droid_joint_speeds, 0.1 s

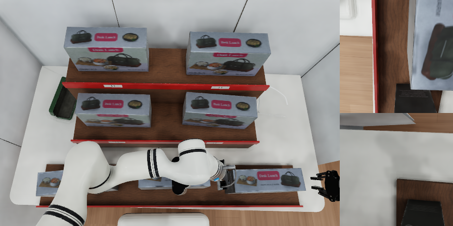R joints -7 59 -83 -66 -81 -87 -126, 214 -486 174, 20 32 -93, -98 -2 -22, 23. L joints -83 -121 123 70 115 72 4, 234 -192 174, -4 -44 -90, 100 2 -5, 24. Camera 161 13 955, 35 -3 -94, 0 -100 3

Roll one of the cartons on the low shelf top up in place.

[-0.01, 0.02, -0.01, 0.09, 0.00, 0.00, -0.10, 0.60, -0.08, -0.04, -0.02, -0.12, -0.01, -0.03, 0.02, 0.61]
